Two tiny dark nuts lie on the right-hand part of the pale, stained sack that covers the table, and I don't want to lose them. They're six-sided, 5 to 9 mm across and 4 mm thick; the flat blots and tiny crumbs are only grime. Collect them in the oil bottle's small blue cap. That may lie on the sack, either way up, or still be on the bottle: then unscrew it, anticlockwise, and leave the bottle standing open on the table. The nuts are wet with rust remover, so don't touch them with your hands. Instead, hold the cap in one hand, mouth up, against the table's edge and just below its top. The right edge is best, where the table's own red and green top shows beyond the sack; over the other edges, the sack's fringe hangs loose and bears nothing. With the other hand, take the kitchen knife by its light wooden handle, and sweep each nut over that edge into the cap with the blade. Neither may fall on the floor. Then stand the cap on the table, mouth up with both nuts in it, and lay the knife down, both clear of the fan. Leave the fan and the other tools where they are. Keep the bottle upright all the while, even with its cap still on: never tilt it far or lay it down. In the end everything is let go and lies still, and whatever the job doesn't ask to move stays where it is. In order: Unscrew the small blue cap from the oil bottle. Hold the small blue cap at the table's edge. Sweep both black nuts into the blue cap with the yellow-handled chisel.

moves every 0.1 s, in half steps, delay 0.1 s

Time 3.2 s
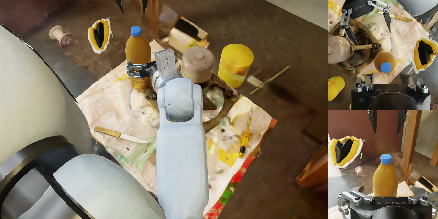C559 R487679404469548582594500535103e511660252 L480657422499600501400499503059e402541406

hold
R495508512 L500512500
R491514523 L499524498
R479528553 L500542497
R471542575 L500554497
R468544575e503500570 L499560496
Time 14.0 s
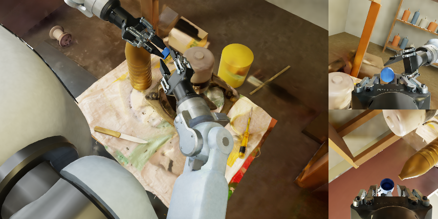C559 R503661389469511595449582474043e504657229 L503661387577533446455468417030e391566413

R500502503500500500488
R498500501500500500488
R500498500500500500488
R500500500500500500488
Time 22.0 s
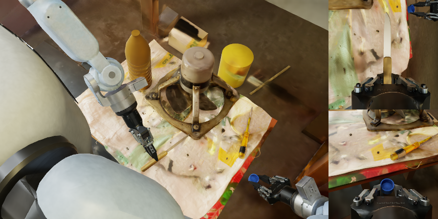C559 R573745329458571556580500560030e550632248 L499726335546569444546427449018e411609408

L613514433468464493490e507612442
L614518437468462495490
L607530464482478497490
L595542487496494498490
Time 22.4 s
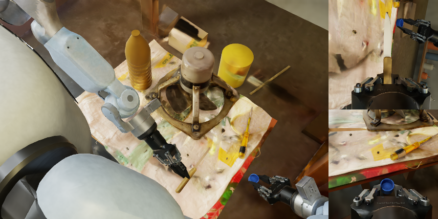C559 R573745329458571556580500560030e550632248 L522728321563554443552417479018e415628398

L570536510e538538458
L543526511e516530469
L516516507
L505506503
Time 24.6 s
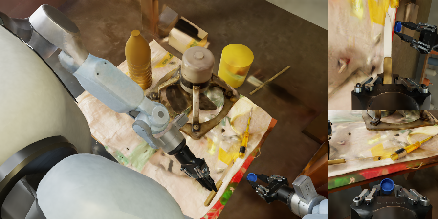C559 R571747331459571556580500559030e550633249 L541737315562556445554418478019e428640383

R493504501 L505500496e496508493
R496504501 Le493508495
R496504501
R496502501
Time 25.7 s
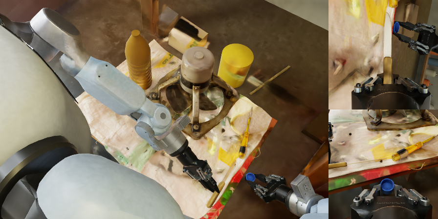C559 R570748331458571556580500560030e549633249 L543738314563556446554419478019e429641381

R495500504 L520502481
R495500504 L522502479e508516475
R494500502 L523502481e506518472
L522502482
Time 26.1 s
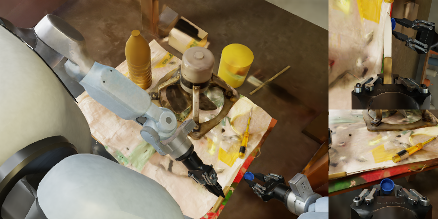C559 R569748332458571556580500559030e549633248 L547738310562556446554419478018e432643378

L520502484
L519502485
L519500485
L517500486
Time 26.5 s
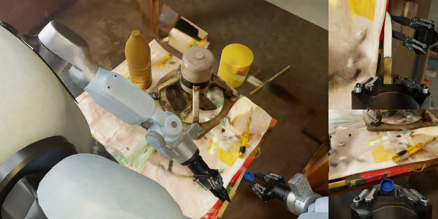C559 R569748332459571556580500559030e549633248 L551738307563556446554418478018e434645374

L516500484e505514478
L508488491e491512489
L502476499
L476472512
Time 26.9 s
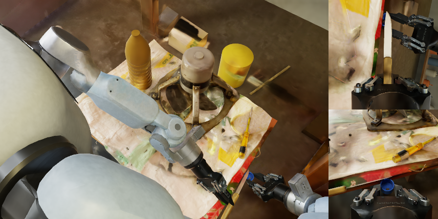C559 R569748332458571556580500559030e549633248 L552737305562556446554419478018e433646373

L450472521
L419482530
L400488530497500500490e394502538
L390494533e383502531
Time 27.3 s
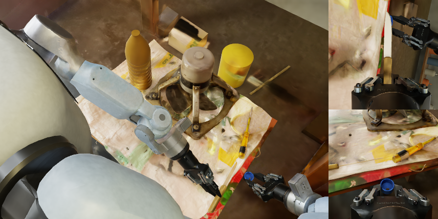C559 R569748332458571556580500559030e549633248 L540734311563556446554419478018e421644381

L390492530496496498490
Re493508501 L395490532
Re493508501 L390492530
R504498507 L405494526498500501490
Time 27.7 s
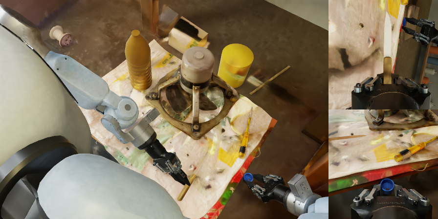C559 R569748331458572555580500560030e549634248 L517733320564555447554418480018e400642387

R505498506 L421496521e423484504
R504498505 L455502508e452498492
R503498503 L480512504
L497506500
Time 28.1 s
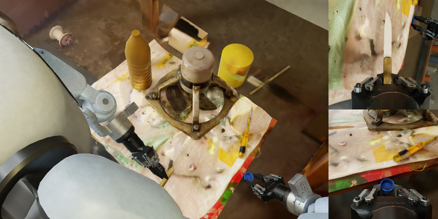C559 R569748332458571556580500560030e548634248 L503734324564556446555419480018e387639389

hold
hold
hold
R500500497 L505506496494500499490
R502500496 L506512495493502501490
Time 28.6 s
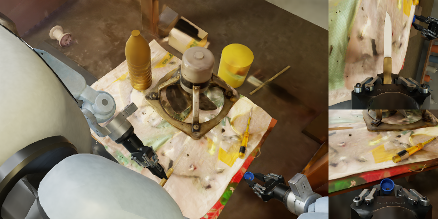C559 R569748332458571556580500559030e548634248 L503735324564555446554418481018e387639388

R506502492 L504516499
R512502490 L506512501
R507498486 L518506488
R499496483 L529502476
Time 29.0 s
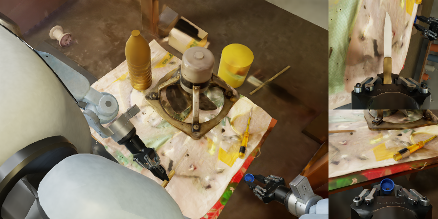C559 R570748331458571556580500560030e548634248 L504737323563554444554418482018e390641387

R490500472 L536500468
R486500470 L537500470
R482498471 L538500471e522522477
R481498474 L537500472e521524475
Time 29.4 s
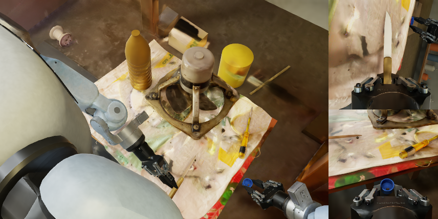C559 R567748326458571556580500560030e548633242 L512737317563554444554418482018e395644384

R483498473 L537500472
R483498473 L537500472
R486500473e489498470 L538500471
R487500477e490502475 L538502471
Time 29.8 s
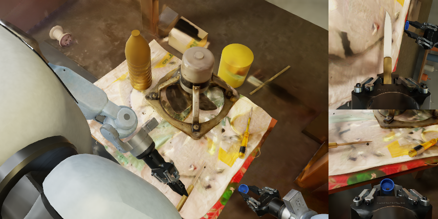C559 R563748321458571556580500560030e547631236 L519737311563554444554418482018e401648380

R490498482 L537502472
R496498485 L537502472
R498498488 L537500472e524518470
R499500493 L537500472e523518468
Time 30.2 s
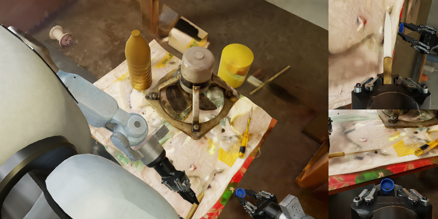C559 R560748318458571556580500560030e546631232 L527737305563554444554418482018e407651376

R502500496 L532500476
L526502481
R505500496 L514502491
R505500496 L504502499
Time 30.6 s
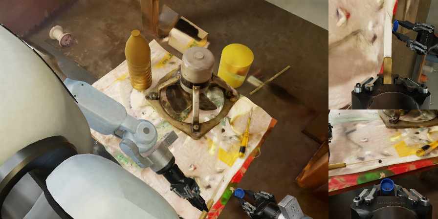C559 R560748318458571556580500560030e546631231 L533737300563554444554418482018e411653371

R505500496 L500502503
R503500497
hold
hold
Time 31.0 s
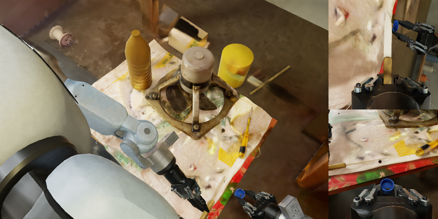C559 R560748318458571556580500560030e546630231 L533737300563554444554418482018e412654371

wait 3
R499500498 L506502495
R497500497 L512502490
R494500499 L520500484
R494500502 L522502482
R493500504 L522502482
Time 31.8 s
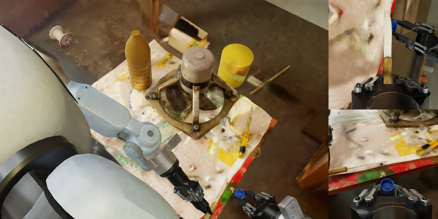C559 R560748318458571556580500559030e546630231 L536737298563554444554418482019e415654369

R493500504 L521502485
R494500502 L520502484
L520502484
L519502485
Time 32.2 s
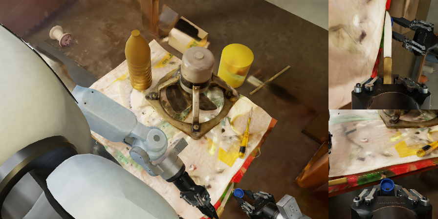C559 R559747318458571556580500559030e546630230 L540737294563554444554418482019e419655366

L518500488
L517500489
L517500489
L511502494
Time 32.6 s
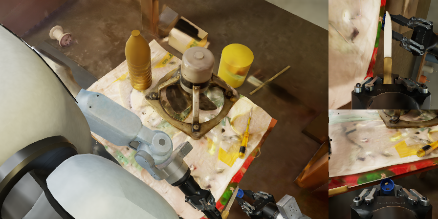C559 R559747318459571556580500559030e546630230 L543737291563554444555418482019e422655364

L504500499e498504491
hold
hold
hold
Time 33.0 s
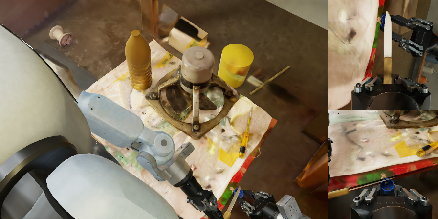C559 R559747318459571556580500559030e546630230 L545737291563554444555418482019e422656362

hold
R505496496 L493490504
R508494494 L488480507
R511478494 L472462526503502500490
R513464494 L461446537507506502490
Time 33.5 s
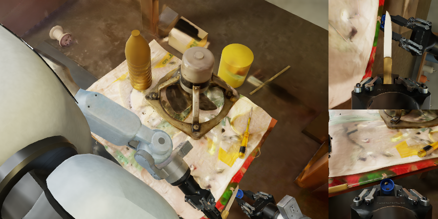C559 R559747317458571556580501560030e546629230 L542735292562555444555419482019e420655365

R507454502 L448462556525522511490
R495452509 L441482564540538517490
R479466522 L442490574544542519490e524452561
R470480530 L438498576544542519490e528454550
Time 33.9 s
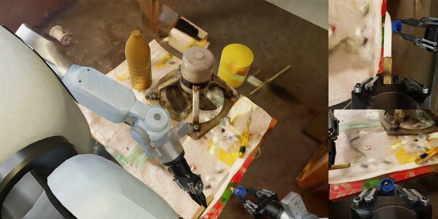C559 R558739318458572556580501560030e548624225 L529731304544572447557432455019e418648378

R461490532 L438500576544542519490
R464494529 L437500578545542520490
R463496528 L437500575545542520490
R464496529 L439500571545542520490
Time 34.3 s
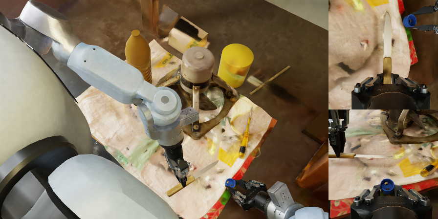C559 R550737324458571556580500560030e547624223 L514732321517592465546461420019e425638386

R468502527e488518502 L441504569542540520490e564440525
R473508524e485522504 L442504565539538519490e568438519
R488514517 L459516557531528513490
R504520507 L474528532519518508490
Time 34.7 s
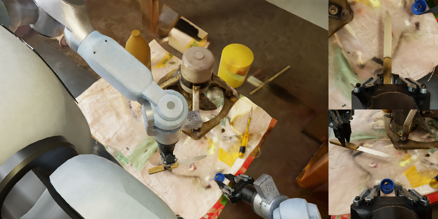C559 R543738328457571556580501560030e545626224 L502733334497600491525492404019e436628390

R510518502 L486536514509508505490e528488493
R510512502 L497538505e526488494
R510506502 L502528509
R510506502 L499520508
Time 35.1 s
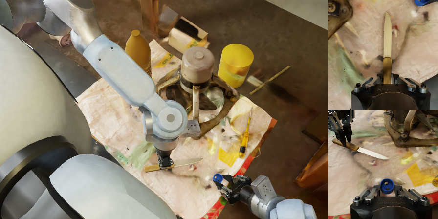C559 R543741328458571556580501560030e544628225 L500740336494600497520499402019e441626389

R508504504 L500510500
R507502505 L499504498e508490501
R508500504 Le510488502
R508500504 L503500503
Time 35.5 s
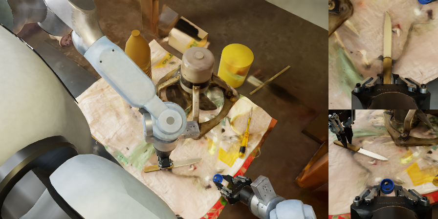C559 R543742328458571556580501560030e544629225 L500742337493600497520499402019e442626389

R508500504
R508500504
R507500502
R504500502
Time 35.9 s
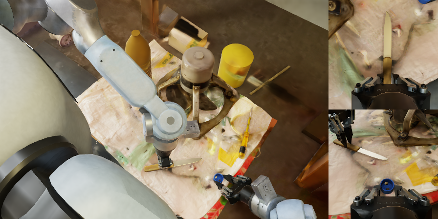C559 R544742329458571556580500560030e544629226 L500742337494600498520499402019e442625389

hold
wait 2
R502500499501500502523 L500500500500500500525
R502500499501500502523 L500500500500500500525
R500498500500500500517 L500500500500500500520
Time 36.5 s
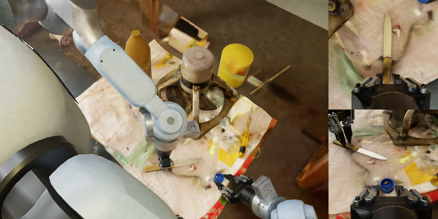C559 R544742329458571556580500560040e544629226 L500742337494600498520499402029e443625389

R497498503500500500505 L500500500500500500505
hold
hold
hold
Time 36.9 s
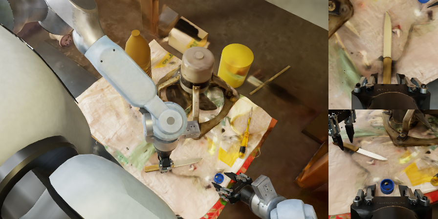C559 R544742329458571556580500560051e544629226 L500742337494600498520499402042e443625389

R505492493 L500490500
R510486487 L500480500
R520468474 L501454502
R524454463 L500434503e504456527
R530448457 L504424502e506448529
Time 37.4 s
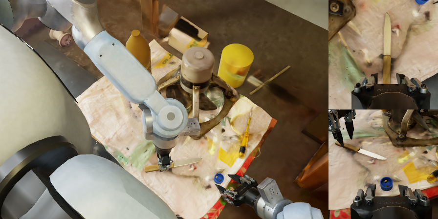C559 R547737325458571556580500559051e546625223 L499736336493600497520499402042e443622391

R528450459 L504424505
R517464470 L501444502
R510478481 L503464500
R499490493 L498484501
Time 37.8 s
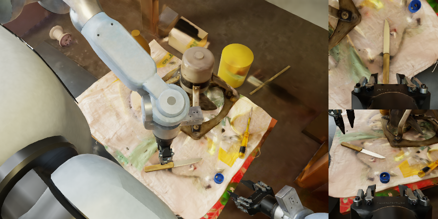C559 R553729318458571556581500559051e548617217 L500723337494600498520499402042e444614395

R500498497 L501494502e504488505
Le504490502
hold
hold
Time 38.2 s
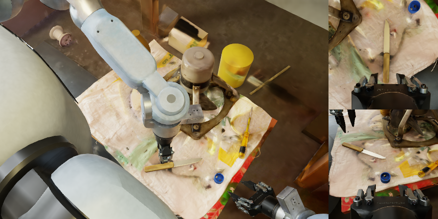C559 R553728317458571556580500559051e548616217 L500722337494600498520499402042e444612396

hold
hold
hold
hold
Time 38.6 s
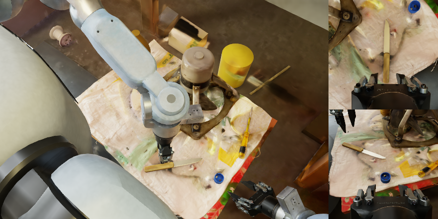C559 R553728317458571556580500559051e548616217 L500722337494600498520499402042e444612396

hold
hold
hold
hold
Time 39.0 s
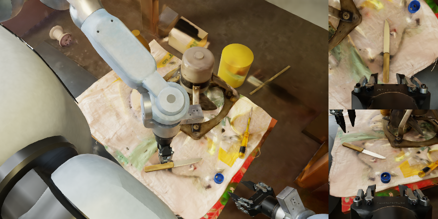C559 R553728317458571556580500560051e548616217 L500722337494600498520499402042e444612396

hold
hold
hold
hold
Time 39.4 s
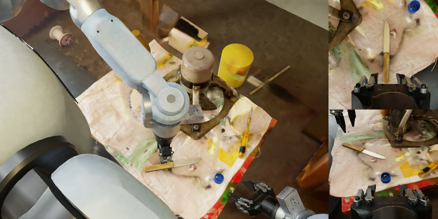C559 R553728317458571556580500560051e548616217 L500722337494600498520499402042e444612396

done
